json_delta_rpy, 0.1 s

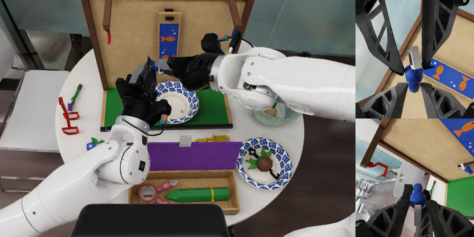R 475 -21 327, 58 69 -43, 19 -63 -75, 19. L 493 2 314, 93 -30 19, 3 -48 -88, 14. Camera 3 -3 847, 53 -8 -84, -6 -100 6

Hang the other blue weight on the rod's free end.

{"right": {"grip": 0.42}, "left": {"grip": 0.00}}
